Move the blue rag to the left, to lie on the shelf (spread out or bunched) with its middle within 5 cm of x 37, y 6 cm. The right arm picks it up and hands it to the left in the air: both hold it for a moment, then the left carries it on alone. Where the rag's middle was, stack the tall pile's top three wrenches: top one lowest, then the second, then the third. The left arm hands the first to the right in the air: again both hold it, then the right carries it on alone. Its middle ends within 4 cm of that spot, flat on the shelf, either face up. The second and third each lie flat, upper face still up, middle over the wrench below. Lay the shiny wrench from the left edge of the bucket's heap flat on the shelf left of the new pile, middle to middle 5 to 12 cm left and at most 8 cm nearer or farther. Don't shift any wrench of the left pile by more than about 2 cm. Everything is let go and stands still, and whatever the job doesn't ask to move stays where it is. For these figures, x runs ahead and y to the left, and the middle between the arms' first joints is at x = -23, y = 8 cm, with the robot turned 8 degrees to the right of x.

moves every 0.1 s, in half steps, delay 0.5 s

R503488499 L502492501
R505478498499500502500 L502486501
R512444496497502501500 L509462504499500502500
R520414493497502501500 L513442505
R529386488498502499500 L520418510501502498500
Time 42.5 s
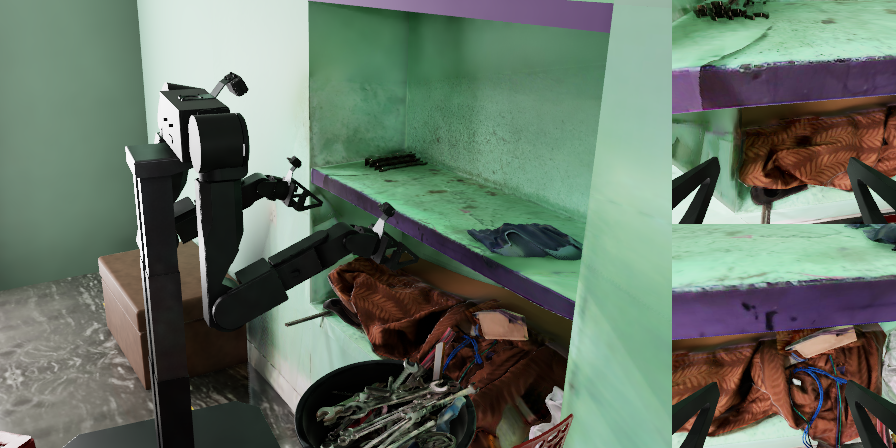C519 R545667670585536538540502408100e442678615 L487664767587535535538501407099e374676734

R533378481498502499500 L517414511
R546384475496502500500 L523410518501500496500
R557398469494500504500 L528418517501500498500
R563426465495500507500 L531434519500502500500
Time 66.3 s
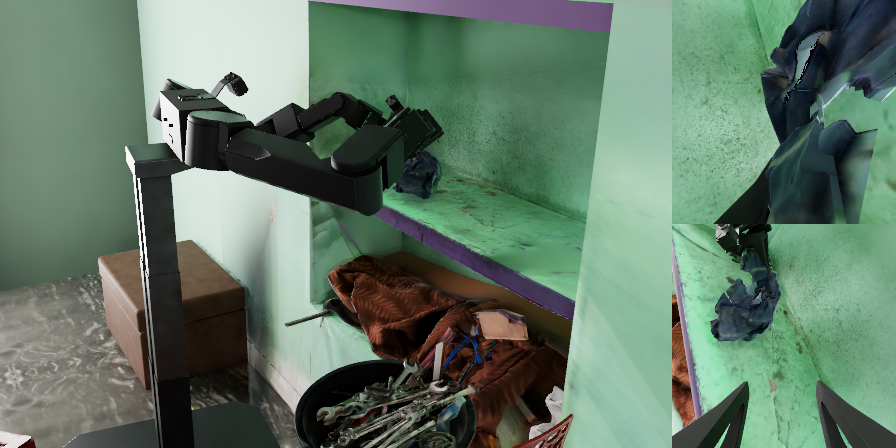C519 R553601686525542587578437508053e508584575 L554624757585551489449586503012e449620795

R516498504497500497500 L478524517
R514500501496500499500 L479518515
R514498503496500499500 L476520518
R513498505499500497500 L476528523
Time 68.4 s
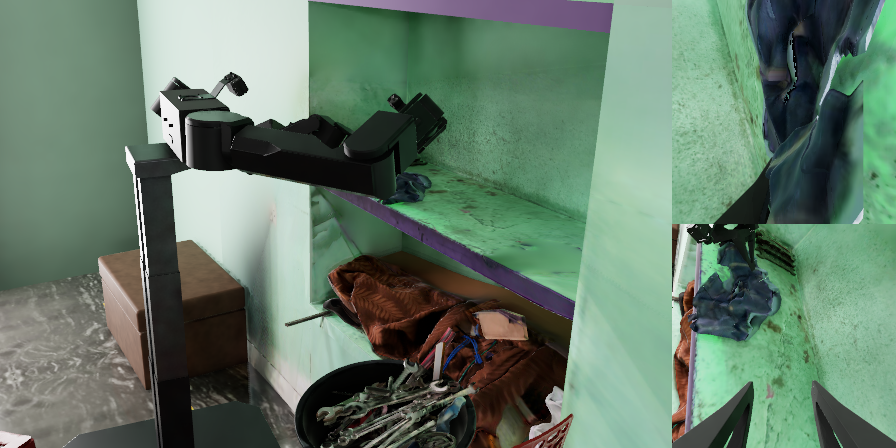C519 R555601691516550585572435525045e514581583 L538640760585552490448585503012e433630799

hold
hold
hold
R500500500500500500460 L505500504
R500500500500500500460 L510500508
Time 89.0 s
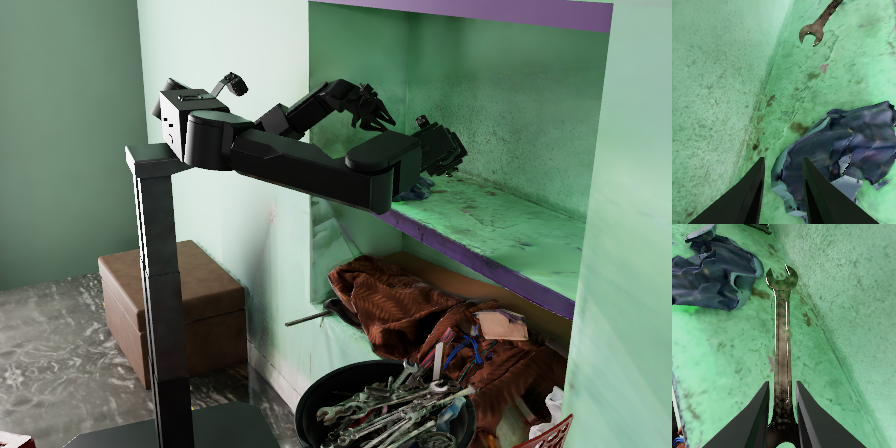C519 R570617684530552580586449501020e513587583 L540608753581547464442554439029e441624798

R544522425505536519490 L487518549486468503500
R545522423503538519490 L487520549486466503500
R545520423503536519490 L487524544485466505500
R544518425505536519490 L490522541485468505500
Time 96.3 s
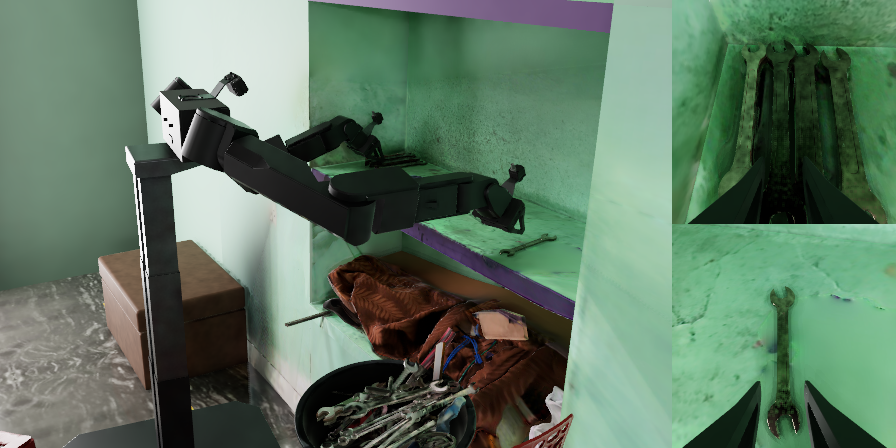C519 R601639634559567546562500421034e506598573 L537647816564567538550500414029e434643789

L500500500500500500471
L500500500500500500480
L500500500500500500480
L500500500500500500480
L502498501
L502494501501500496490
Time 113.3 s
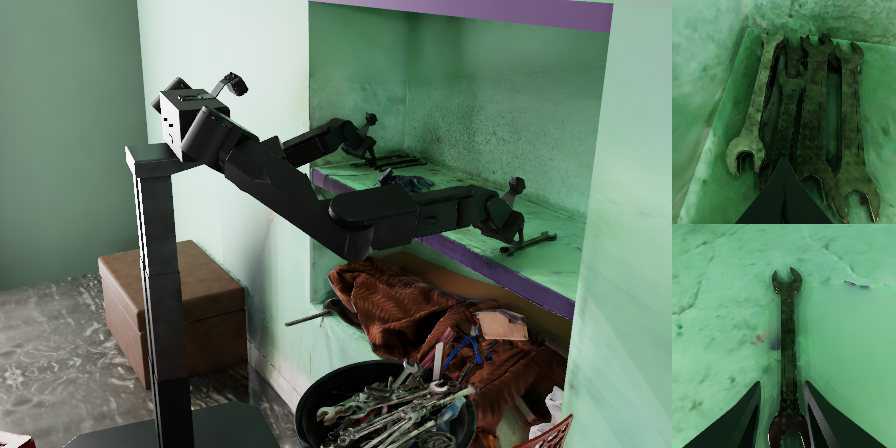C519 R601645635558568546562500422034e506609576 L532647814560567544561498421000e432643791

R499484497 L481492495502510501500
R500484496 L483494500504506501500
R500486496 L484494498502506501511
R501488496 L482494497502508501511
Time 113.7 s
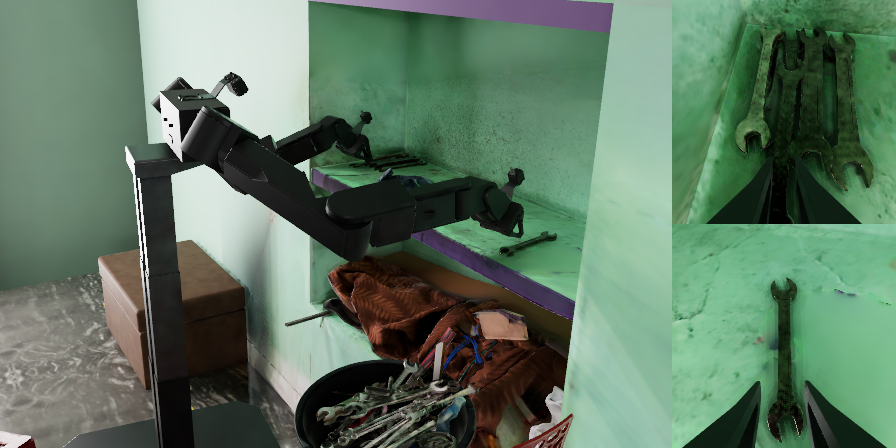C519 R600641634558567546562500421034e504607573 L527645812562567542557499418022e427643792

R501490498 L481496499503506499506e474488518
R500496500 L486498503e479488515
L488502502506502502500
L495504496
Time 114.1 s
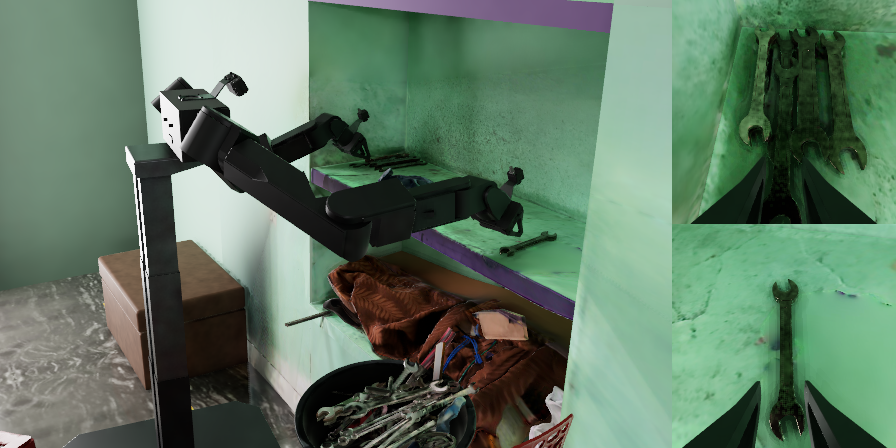C519 R600640634558567546562500422034e504607573 L526644811564567538552499414030e424643794

L495502496
L493502495
L494504498
L496504500
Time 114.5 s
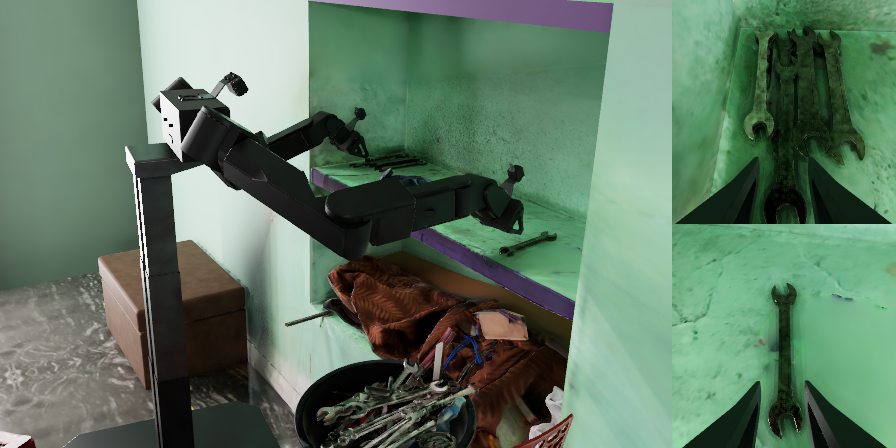C519 R600639634559566546562500421034e504606573 L524642811566566536549498413037e422641796

hold
hold
hold
hold
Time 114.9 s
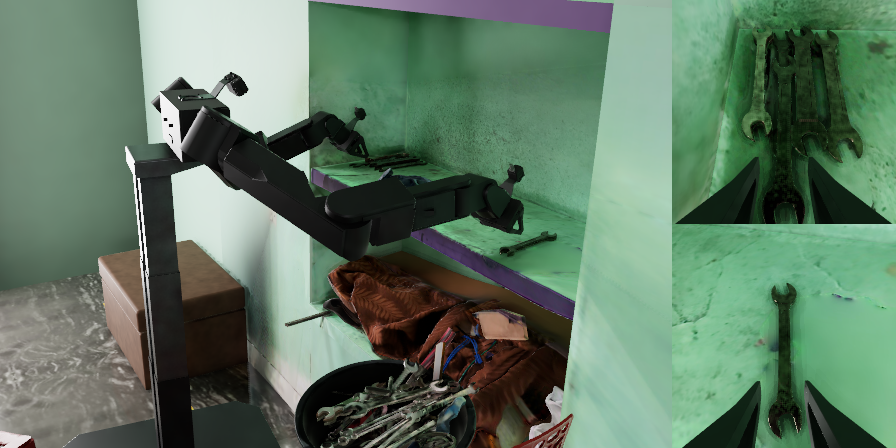C519 R600639634559566546562500421034e504606573 L524642810566566536548499413037e421641796

L501506498
L503510499
L504518500
L504520500499498502500
L504520500
L506524500
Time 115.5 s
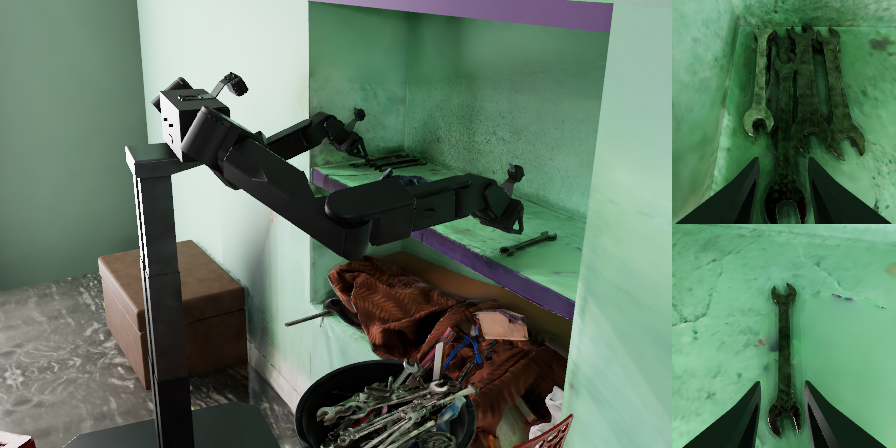C519 R600639634559566546562500421034e504606573 L523643810566566536548500412037e421641796

L506526500
L505526498
L506522496
L505518498
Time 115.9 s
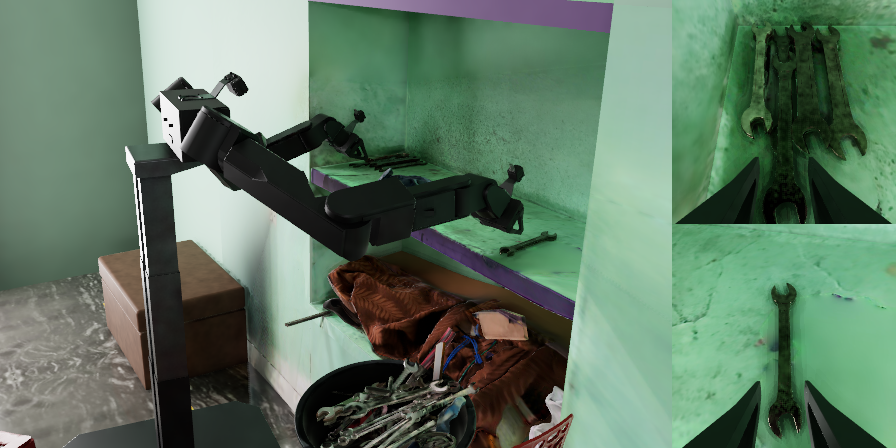C519 R600639634559566546562500421034e504606573 L523644810566566536548500412037e420642796

L505514498
L503514497
L505510498
L505510498
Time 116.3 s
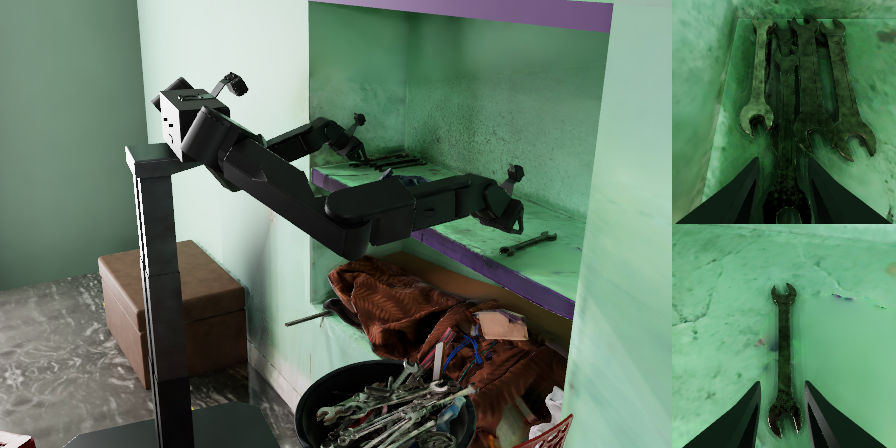C519 R600639634559566546562500421034e504606573 L523647811566566537549500413037e420642796

L505510498
L505510498
L503506497
hold
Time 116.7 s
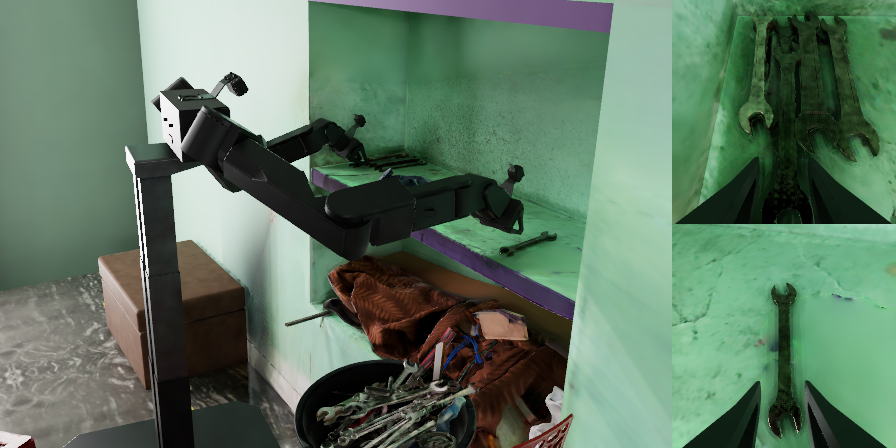C519 R600639634559566546562500421034e504606573 L523648811565566537549500413037e420643796

hold
hold
L500500500500498500463
L500500500500498500463
L501500498500500500478
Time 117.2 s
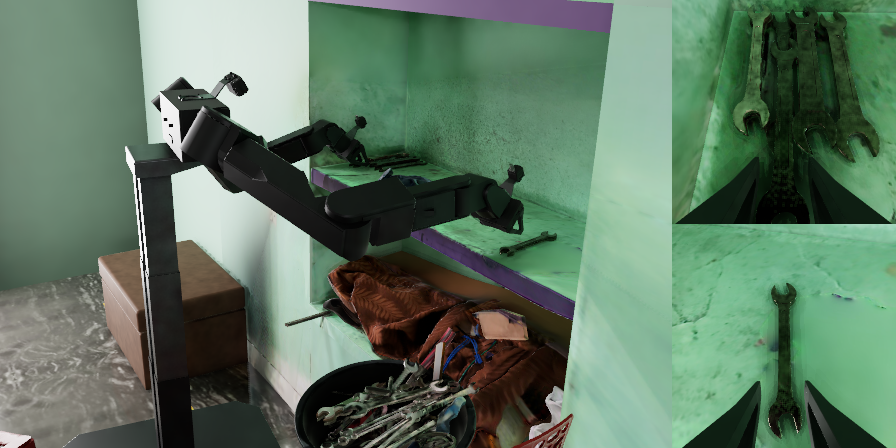C519 R600639634559566546562500421034e504606573 L524649810565567536549500413037e420643795

L500500500500500500480
L500500500500500500480
L500500500500500500480
L502498501
L502494501501500498490
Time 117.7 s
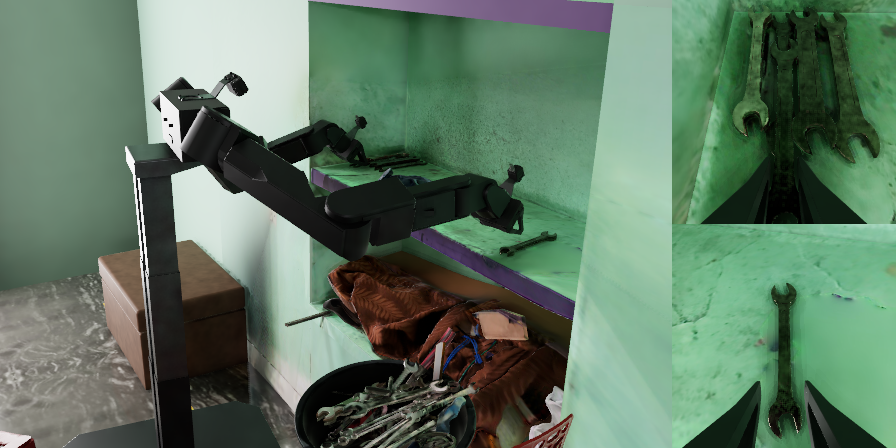C519 R600639634559566546562500421034e504606573 L524649810565566537549500413020e421643795

L505488504502500494490
L508482507503500493490
L512468509504498491490
L515454512504498489490
L514436501507502488490
L510418495508504486490
L498416473511510487490
L488416454513514490490
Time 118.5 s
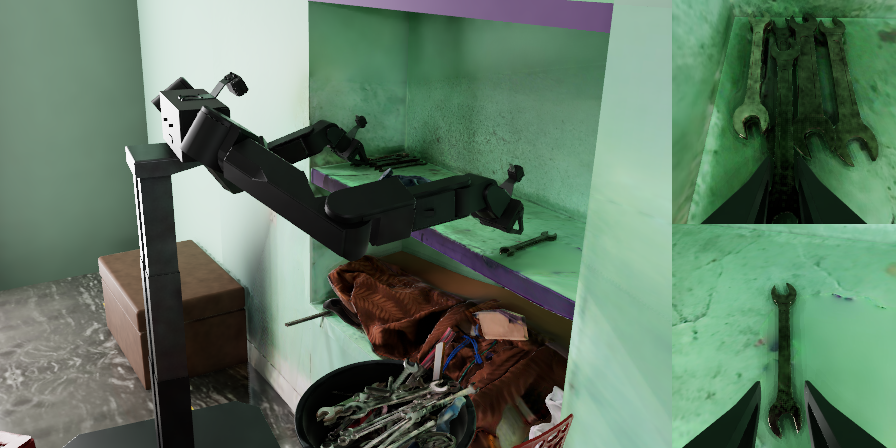C519 R600639634559566546562500421034e504606573 L525648811566565537549500413020e421643795

L485428462512514492490
R496496505498496499500 L482436459512514492490
R494494510499494497500 L477440448511516494490
R494490510500494496500 L478440442514518492490
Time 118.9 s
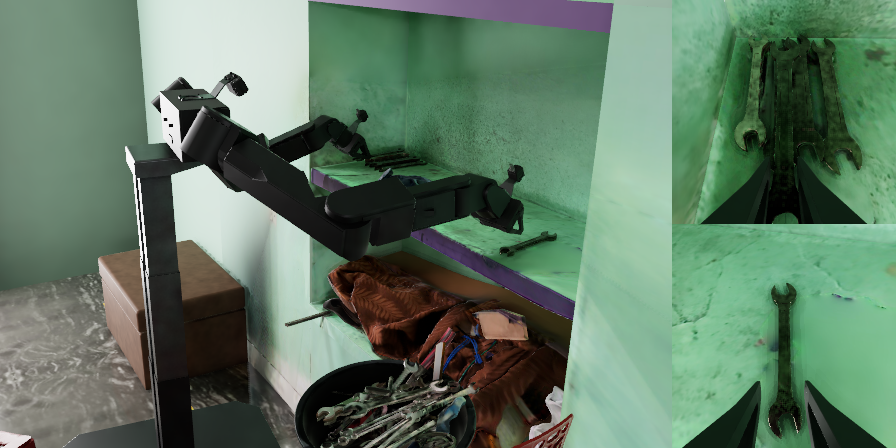C519 R600639634559566546562500421034e504606573 L526642809569561538548500412020e422642795

R482482523497486490500 L486444438516524491490
R473476535494480487500 L491450436517528494490
R479482526495486491500 L493464458511518494490
R475480535496480488500 L504464463512520492490
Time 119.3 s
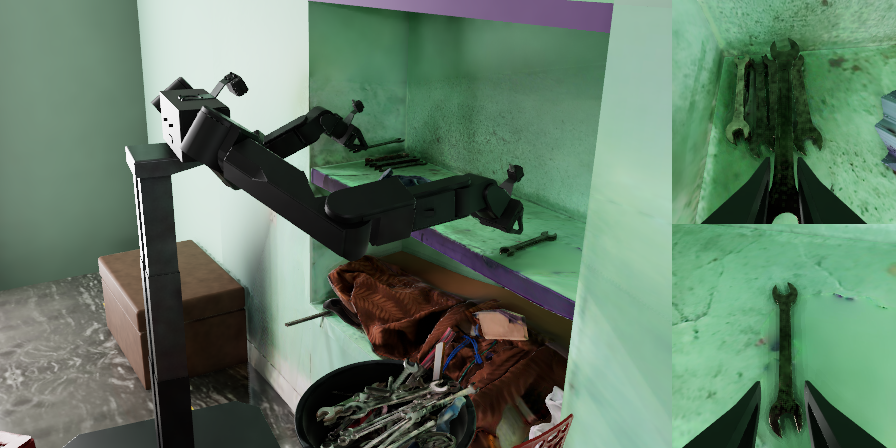C519 R600639634558567547563500422034e504606573 L524633800574558534540503408020e421641797

R465472546494472483500 L515466456516528493490e503468520
R472476534496480488500 L511468468511520494490e503466520
R472472538496480488500 L511468472513520494490
R467470545493474484500 L517470462516528493490
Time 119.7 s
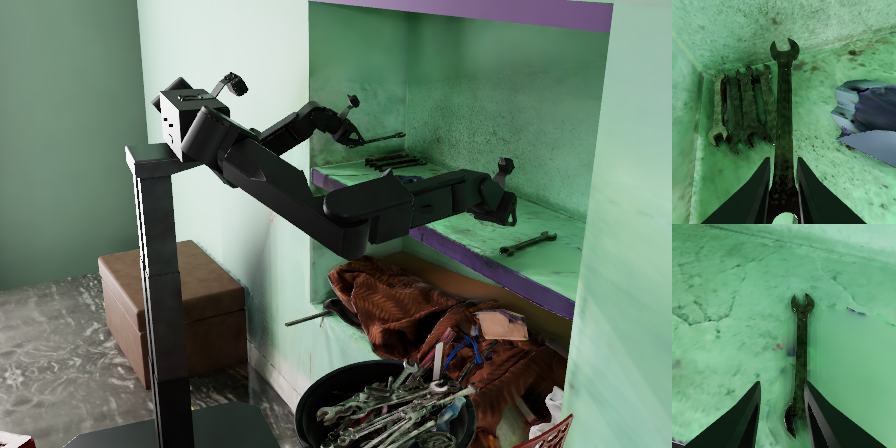C519 R596635638557564551569495428034e503605572 L522627789579554527526511404020e420639798

R473474537494480487500 L513474473511520494490
R471474540495480485505 L514476475510518495490
R465474544494472483505 L520478465515526495490
R470478538496478488500 L516478476510518495490
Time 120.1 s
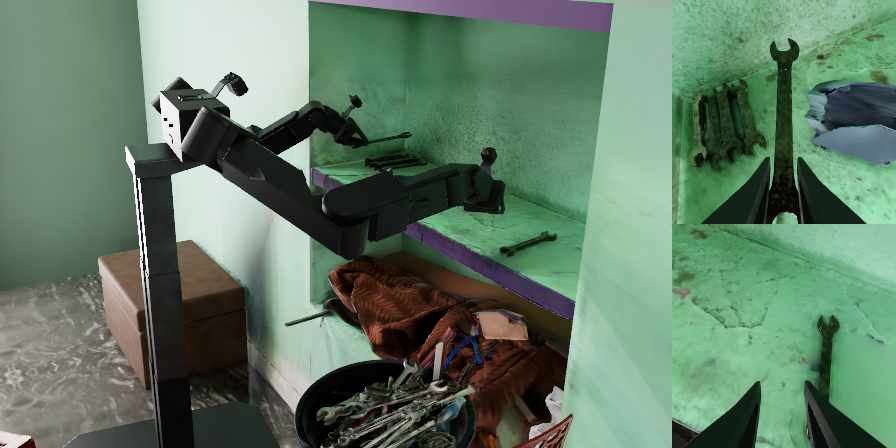C519 R591631645555560558578488439034e503605571 L525624780584551518511517402020e421636800

R475474537497482486500e505506509 L515478478508518497490
R466474549494474483500e508508512 L521480463512528496490
R472474545498478488500 L518476477510518495490
R468478554498476488500 L519478479509516495490
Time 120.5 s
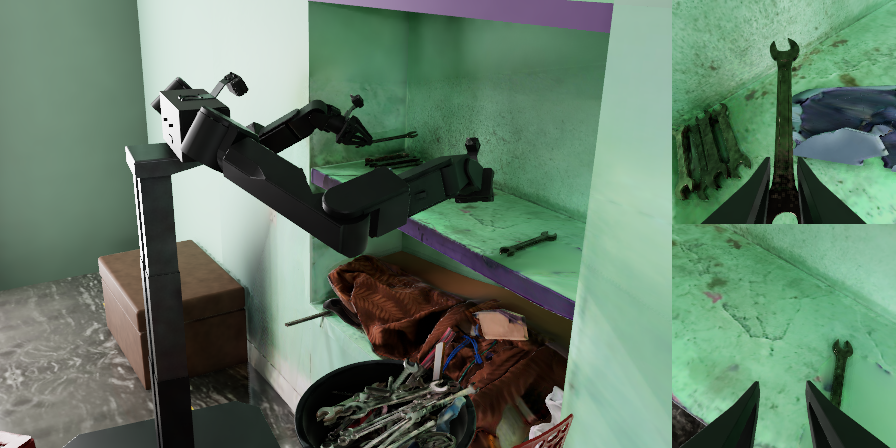C519 R585626653551557564585477453037e503604571 L528622772588547507494526404020e423634800

R464468559498472484500 L524480462513526494490
R472474549498478488500 L519480469508520497490
R469476552497478486500 L521476469506520496490
R463476556494472483500 L522478459512526496490
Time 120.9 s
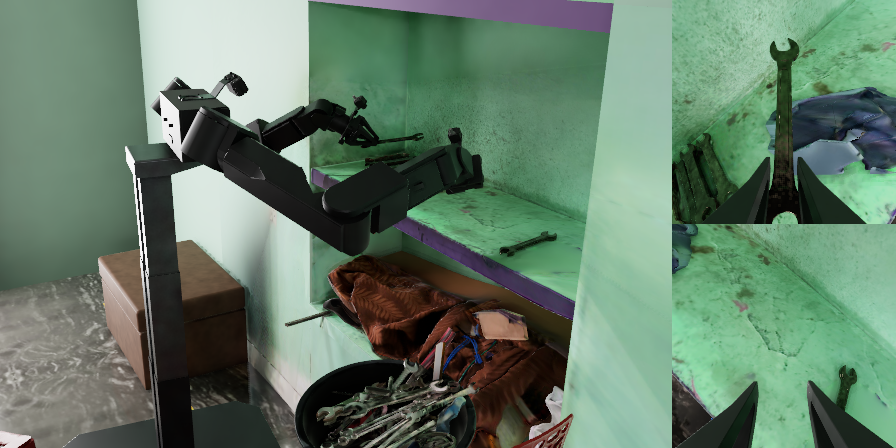C519 R579621659546555570588467467038e503603571 L531620765589546496478534408020e426630801

R467478551498476488500 L520478471508518497490
R468472554499478487500 L521476468507520494490e531486493
R462476554493472484500 L522482461512526496490e533482492
R468476550498478488500 L522476472506518496490
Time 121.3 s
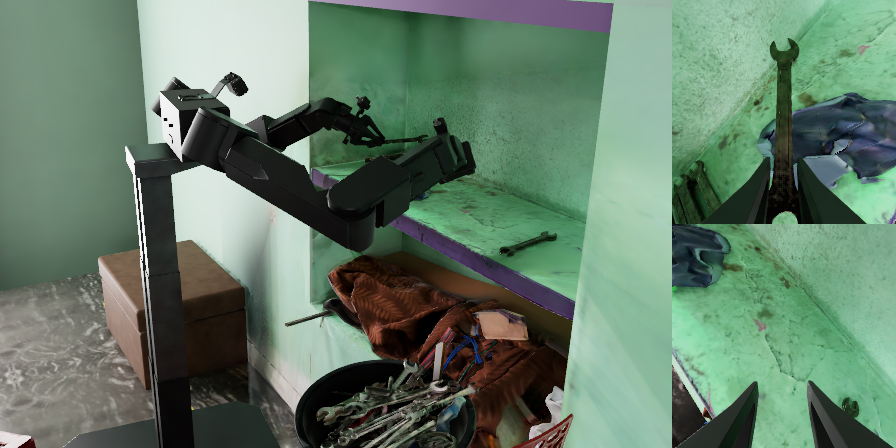C519 R574616666540553575589459481038e506602574 L535619758588545486466541416020e430627802

R469472552499478487505 L524470471509520493490
R462476552494472483505 L524480466513526494490
R470474548498478488500 L523480475508516497490
R472476556498480488500 L524476471509518495490
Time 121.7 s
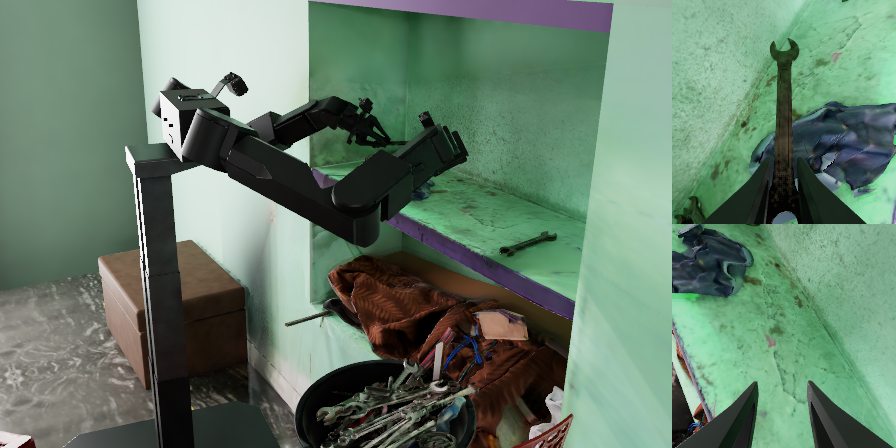C519 R568612674533552579587450497038e508601576 L538618750585546474452547426020e435624801

R468486560495476485500 L524480460515528495490
R469492580496478488500e534512561 L534474453516530493490
R476498579498484493500e532516562 L533470455514528492490
R487504555501490496500 L522480476510516497490
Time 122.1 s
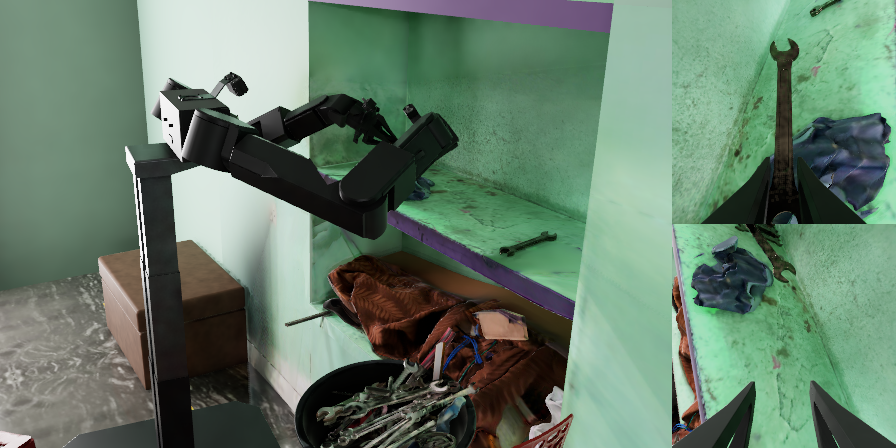C519 R562606682525551582581442511042e512600581 L542616743581546463442553439020e442620799

R501514537 L518484488507510498490
R508522533 L516484487506512496490
R507524537 L515482482506512496490
R505524532 L512480485503508497490
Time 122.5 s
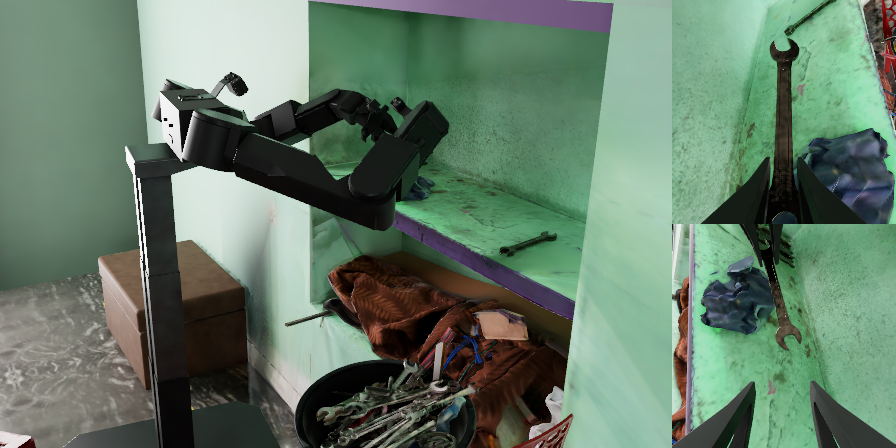C519 R556604693518552584573436524042e516600588 L546614733573548452432560457020e450614797

R511522521 L509482493503504497490
R512522520 L508484497503504497490
R510524519 L506484496503504497490
R510524519 L506482496501504496490
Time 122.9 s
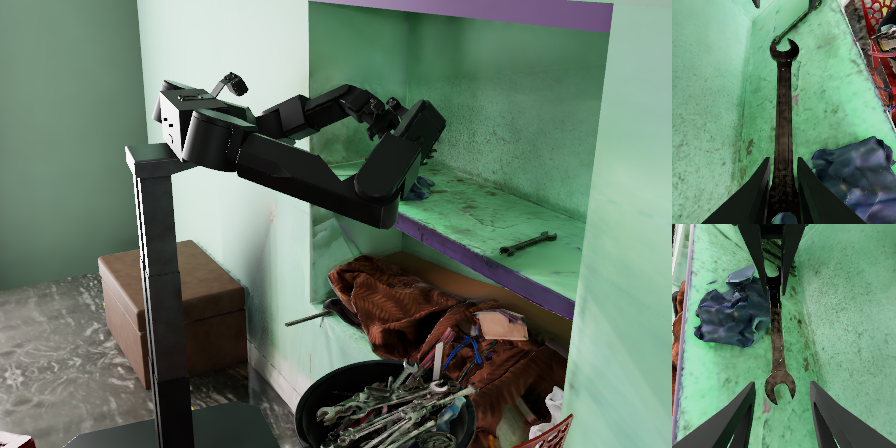C519 R555605700516551585571434526042e519601594 L549613729568550447429563468020e455610794

R509522514 L506482496
R509520514 L504484500
R510520513 L502484501
R506520511 L502484501
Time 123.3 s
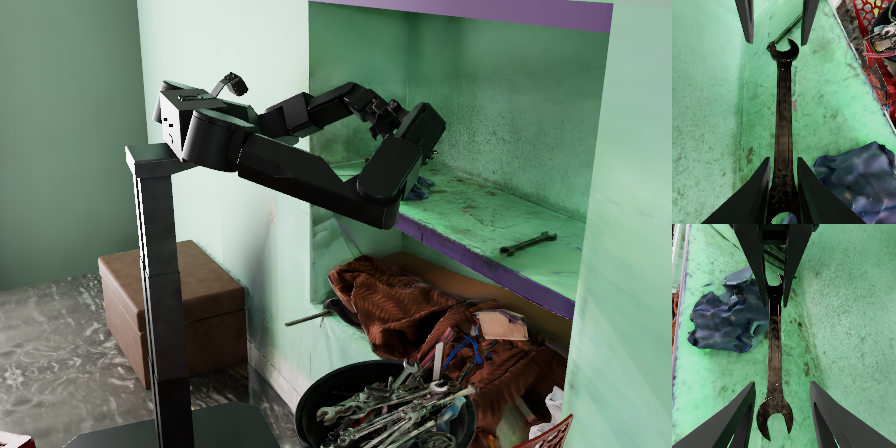C519 R556607704516550585571434526042e520603597 L550613726566551445428563472020e458608793

R505518509 L501484503
R503514508 L501484503
R503512508 L502488501
R503514508 L500494500
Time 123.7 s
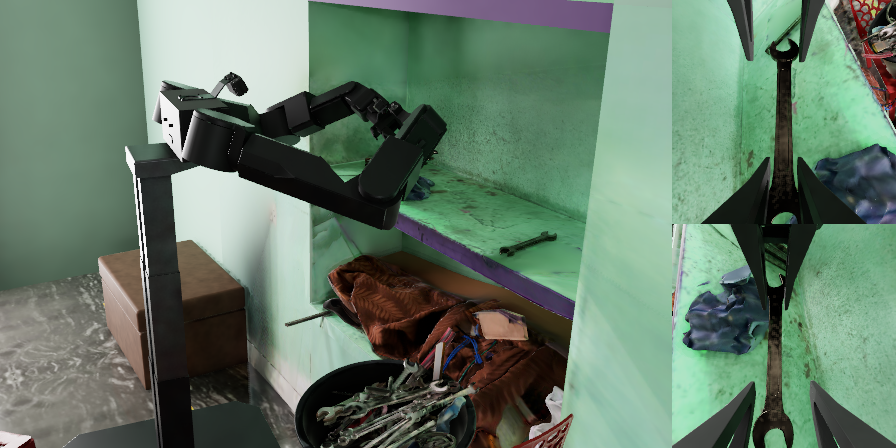C519 R557608705516550585571434525042e520604599 L551613726565551444427563474020e459607792

R503512508
R504512506
R503506503
hold
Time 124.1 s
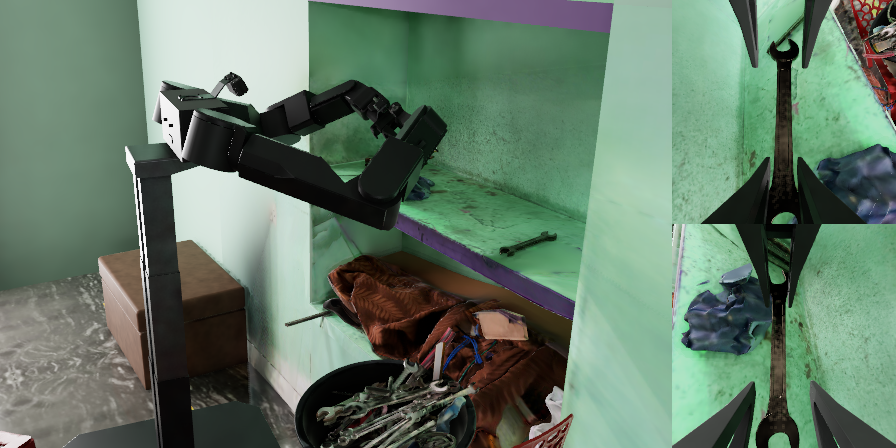C519 R557609706516550585571434525042e521604599 L551611726565551444428564474020e459606792

hold
hold
R500500500500500500460
R500500500500500500460
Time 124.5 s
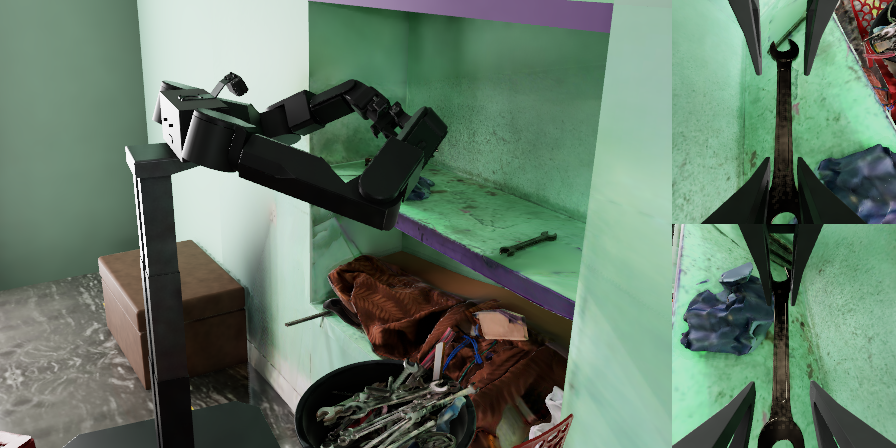C519 R558610706516551585572435526042e521604600 L551611726565551444428564474020e459606792

R500500500500500500474
R500500500500500500481
R500500500500500500481
R500500500500500500481
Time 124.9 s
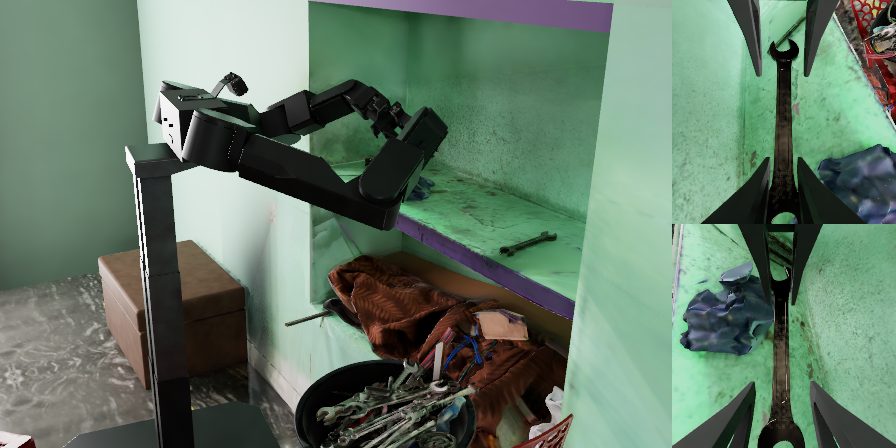C519 R558610707516551585572435526035e521604600 L551611726565551444428564474020e459606792

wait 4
L499500502500500500514
L499500502500500500514
L500500500500500500513
hold
R500496500 L500504500
R500494500 L500504500
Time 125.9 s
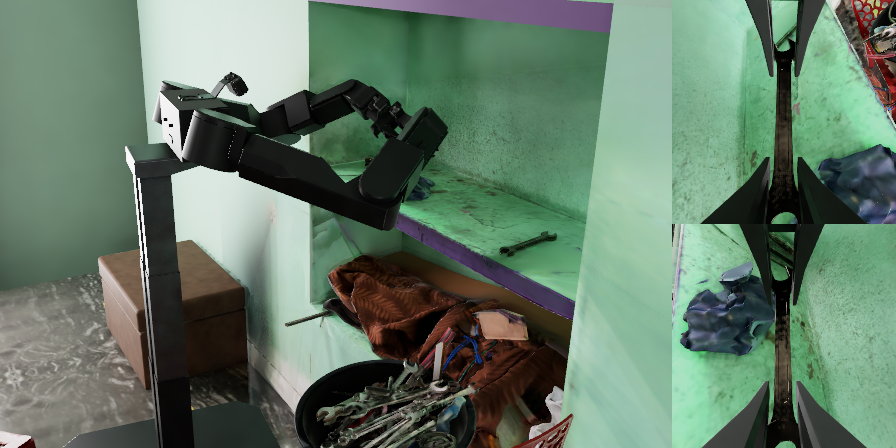C519 R558610707516551584572435526021e521604600 L551611726566551444428564474021e459606792

R500496500 L500504500
hold
hold
L491494505
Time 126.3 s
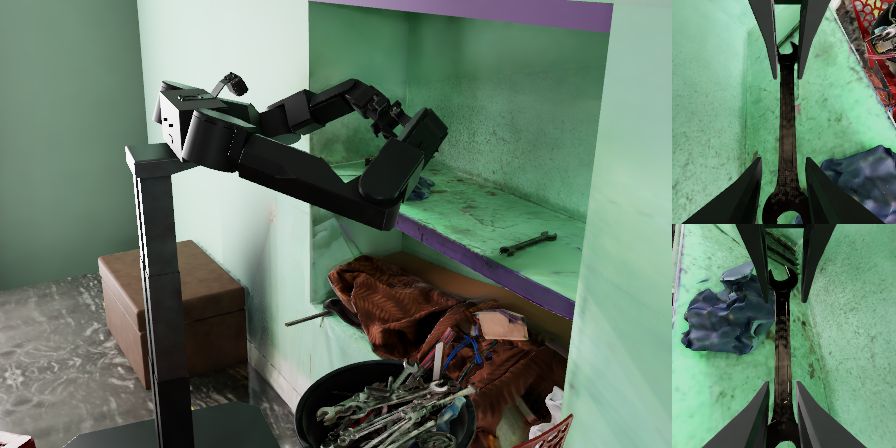C519 R558611707516551584572436526021e521605600 L551610726566551444428565474033e459606792

L483486511
R504500489 L467478528
R509502478 L458470548
R524504456499506502490 L452470563496492499500
R536506435500512504490 L452474563494486498500
R533504442503512503490 L465484535495492496500
R533508442502516507490 L463504522491488501500
R535510439504520512490 L460508521486478503500
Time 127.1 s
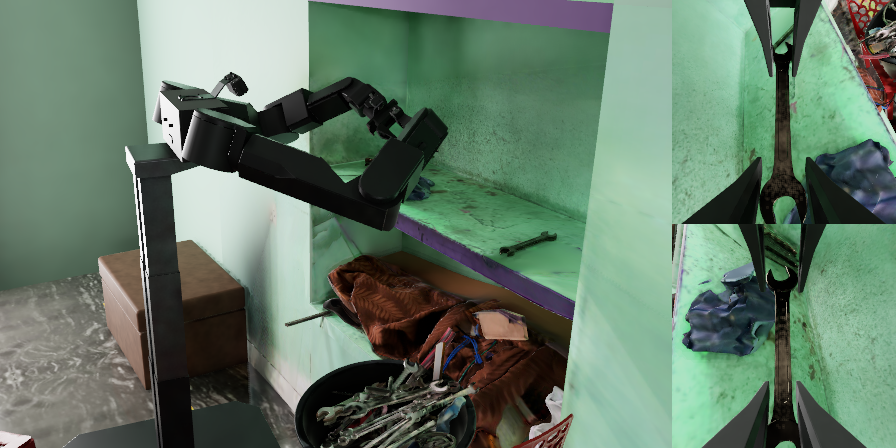C519 R557611707514551585572435527021e521605600 L547609728565552444427564474033e456605795

R532506446505516510490 L459508516491486501500
R539512440502524512490 L459506518489484500500
R538512442504530517490 L457502517483474500500
R538518431506534517490 L441510518482472502500
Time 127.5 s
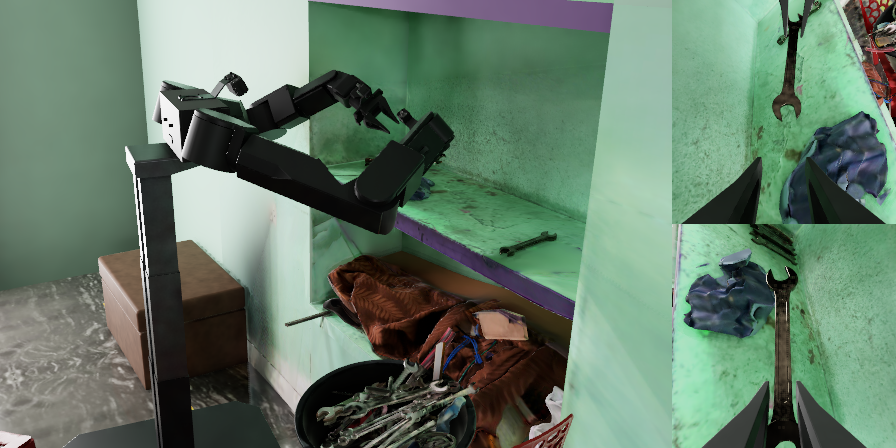C519 R561613698517551584574437523021e518604594 L540605740570549449431563466033e445605802

R540518425506534517490 L440514522482472502500
R535516432505532519490 L444506517483472500500e445548502
R536512437506532517490 L443506514482472502500e449548499
R539514434506534517490 L444506512481472499500
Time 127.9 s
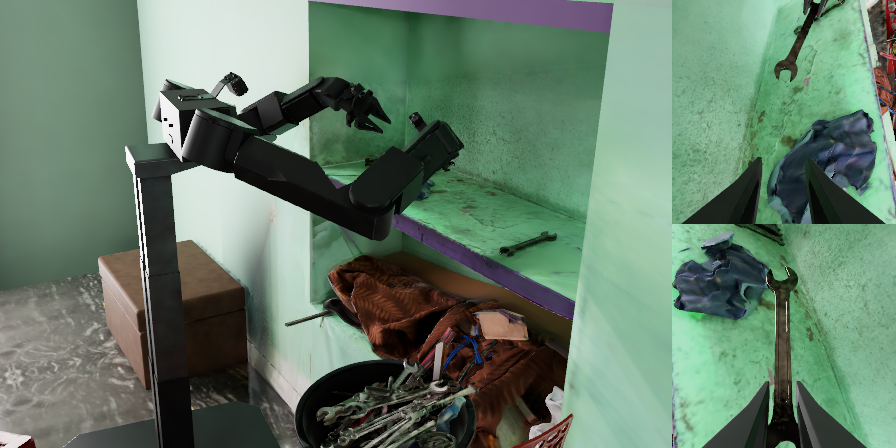C519 R567615690524551582582444511021e515605589 L535605745578545457438559448033e437611805

R539518427505534519490e478516474 L443506519483472500500
R539516427505534519490e479516477 L450504517486474499500
R540514432508534518490 L456504513487478499500
R538514431506534517490 L466502504492486499500
